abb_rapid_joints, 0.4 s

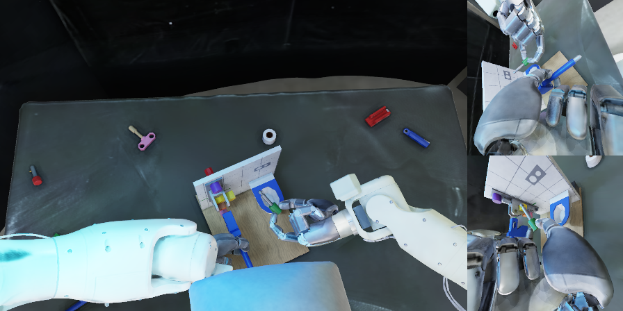R joints 44 -58 28 105 117 -60 -18, 355 -55 156, 57 75 -34, 75 -64 -13, 15, tips -39 -84 195, -36 -104 194, -20 -77 98, -1 -80 91, 17 -86 81. L joints 123 -42 -47 131 55 -43 -22, 277 23 163, 2 -87 -49, -26 47 -84, 10, tips -40 89 191, -41 106 191, -20 75 101, 1 78 94, 18 84 83. Camera 176 51 1037, 33 -2 -94, -6 -100 0
T_ROB_R: MoveAbsJ [43.6,-58.1,27.6,104.8,117.2,-59.5,-17.9], vmax, fine, tool0;
T_ROB_R: g_MoveTo 14.5;
T_ROB_R: Set_thumb [-38.8,-84.5,194.9];
T_ROB_R: Set_index [-36.1,-104.5,194.1];
T_ROB_R: Set_middle [-20.3,-77.0,98.0];
T_ROB_R: Set_ring [-0.6,-80.1,91.3];
T_ROB_R: Set_little [16.9,-86.3,80.9];
T_ROB_L: MoveAbsJ [123.1,-41.7,-46.7,130.6,55.0,-43.1,-22.1], vmax, fine, tool0;
T_ROB_L: g_MoveTo 9.6;
T_ROB_L: Set_thumb [-40.5,88.7,190.8];
T_ROB_L: Set_index [-41.0,106.2,191.4];
T_ROB_L: Set_middle [-20.3,75.3,100.7];
T_ROB_L: Set_ring [0.6,77.6,94.5];
T_ROB_L: Set_little [18.3,83.7,82.6];

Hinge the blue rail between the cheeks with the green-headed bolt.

T_ROB_R: MoveAbsJ [72.7,-56.4,2.7,104.5,97.2,-59.6,-24.3], vmax, fine, tool0;
T_ROB_R: g_MoveTo 0.0;
T_ROB_R: Set_thumb [-38.8,-84.3,195.0];
T_ROB_R: Set_index [-36.1,-104.4,194.0];
T_ROB_R: Set_middle [-20.3,-76.9,98.2];
T_ROB_R: Set_ring [-0.6,-80.0,91.3];
T_ROB_L: g_MoveTo 0.0;
T_ROB_L: Set_thumb [-40.5,88.7,190.9];
T_ROB_L: Set_index [-40.9,106.0,191.4];
T_ROB_L: Set_ring [0.5,77.7,94.3];
